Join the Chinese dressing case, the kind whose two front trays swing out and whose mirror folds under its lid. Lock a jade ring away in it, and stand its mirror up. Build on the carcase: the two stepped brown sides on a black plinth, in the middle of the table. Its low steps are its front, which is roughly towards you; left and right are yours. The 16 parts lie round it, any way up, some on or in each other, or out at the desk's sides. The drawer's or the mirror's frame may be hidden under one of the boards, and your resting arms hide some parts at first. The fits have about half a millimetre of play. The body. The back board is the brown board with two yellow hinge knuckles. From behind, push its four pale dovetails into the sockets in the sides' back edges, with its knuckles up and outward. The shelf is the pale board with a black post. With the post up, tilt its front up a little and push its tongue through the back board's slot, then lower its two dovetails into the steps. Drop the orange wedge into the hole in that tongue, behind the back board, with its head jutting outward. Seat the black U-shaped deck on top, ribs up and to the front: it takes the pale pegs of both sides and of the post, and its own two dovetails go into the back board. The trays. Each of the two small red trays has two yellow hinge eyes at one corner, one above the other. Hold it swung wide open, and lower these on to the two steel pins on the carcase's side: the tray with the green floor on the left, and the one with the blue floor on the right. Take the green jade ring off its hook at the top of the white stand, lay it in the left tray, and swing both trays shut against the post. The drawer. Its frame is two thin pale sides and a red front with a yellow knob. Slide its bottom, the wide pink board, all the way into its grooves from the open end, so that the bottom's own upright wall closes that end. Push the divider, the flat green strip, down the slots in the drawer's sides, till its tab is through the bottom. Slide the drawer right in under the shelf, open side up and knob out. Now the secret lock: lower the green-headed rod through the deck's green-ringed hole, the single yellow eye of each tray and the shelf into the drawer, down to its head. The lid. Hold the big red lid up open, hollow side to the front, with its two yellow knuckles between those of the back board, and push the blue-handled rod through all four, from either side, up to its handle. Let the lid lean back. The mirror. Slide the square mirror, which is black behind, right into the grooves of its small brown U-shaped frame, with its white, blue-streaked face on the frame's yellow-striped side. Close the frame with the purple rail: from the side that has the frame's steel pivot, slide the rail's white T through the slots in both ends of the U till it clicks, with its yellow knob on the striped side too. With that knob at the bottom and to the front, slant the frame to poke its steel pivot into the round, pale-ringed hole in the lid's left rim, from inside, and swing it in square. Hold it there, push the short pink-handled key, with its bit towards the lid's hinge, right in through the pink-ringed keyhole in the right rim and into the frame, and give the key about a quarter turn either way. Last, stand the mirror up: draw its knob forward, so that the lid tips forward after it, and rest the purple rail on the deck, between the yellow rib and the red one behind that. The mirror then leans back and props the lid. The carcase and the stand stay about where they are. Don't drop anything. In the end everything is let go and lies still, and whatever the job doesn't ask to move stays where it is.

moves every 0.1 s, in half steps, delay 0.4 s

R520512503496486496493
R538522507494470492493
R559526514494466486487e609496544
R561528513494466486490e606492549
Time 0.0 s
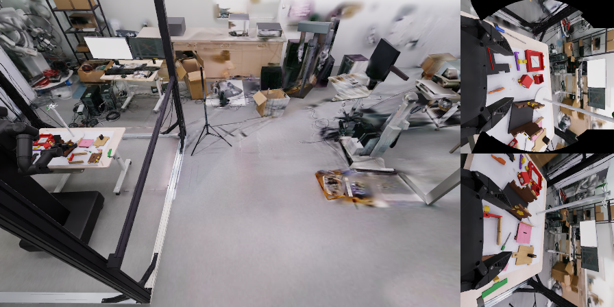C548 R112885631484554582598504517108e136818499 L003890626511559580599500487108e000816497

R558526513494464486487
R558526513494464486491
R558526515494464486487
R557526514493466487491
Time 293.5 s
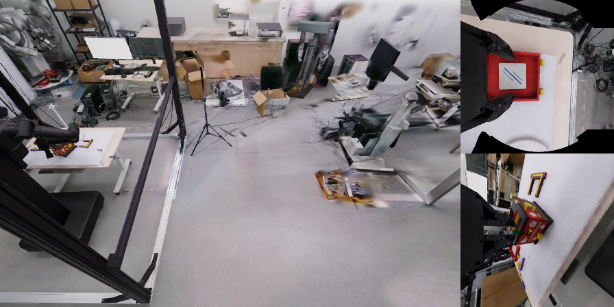C548 R061893630468571562412501453020e166823592 L000927694500596527600499505093e000819611

L497496497
L496500496
L496502496
L496502496
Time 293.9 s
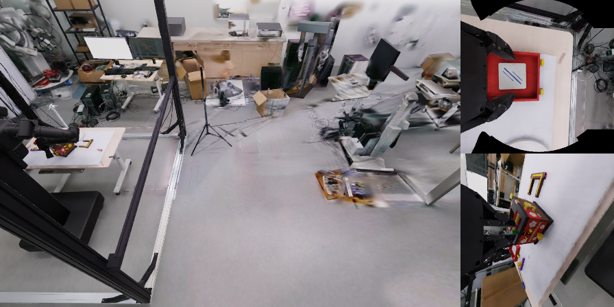C548 R061893630468571562412501453020e166823592 L000926694500596528600499505093e000819611

L496502496
L496502496500498500512
L496500499500498500512
L497500497500500500510
L497500497500500500505
L496500499
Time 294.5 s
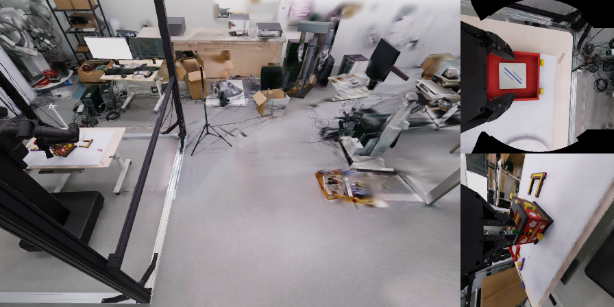C548 R061893630468571562412501453020e166823592 L000926694500596528600499505097e000819611

L494502497
L497500497
hold
L496484493
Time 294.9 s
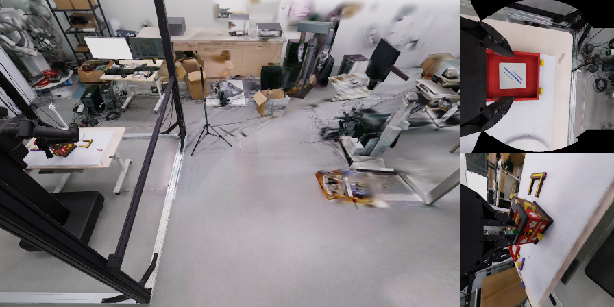C548 R061893630468571562412501453020e166823592 L000926694500596528600499505106e000819610

L494468489
L494460489
L497460486
L499476490
L496492496
L497500497
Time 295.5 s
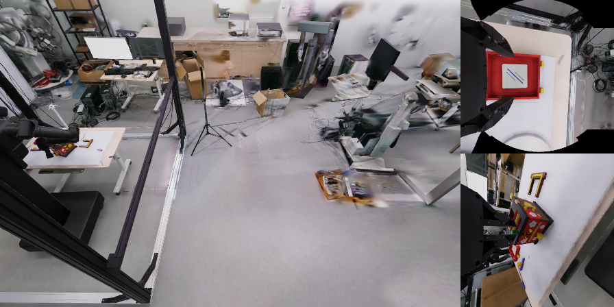C548 R061893630468571562412501453020e166823592 L000921692499596528600499505106e000819609

L497502497
hold
hold
L497510497499500501488
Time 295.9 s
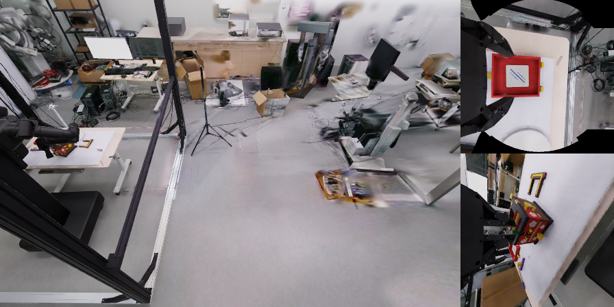C548 R061893630468571562412501453020e166823592 L000918691500596528600499505106e000818607

L496518499499500501488
L500518500499500501490
L503514503500500500495
L501514504
L499514501
L501514501499498501500
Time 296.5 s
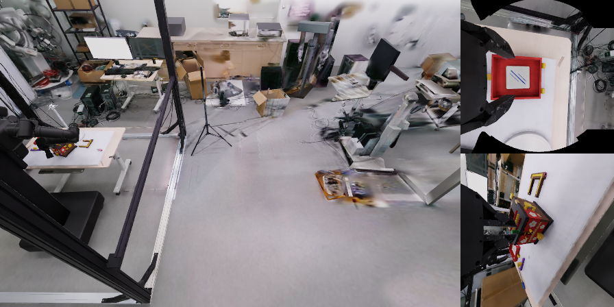C548 R061893630468571562412501453020e166823592 L000920691499596527600500505095e000818607

L501508501
hold
hold
hold
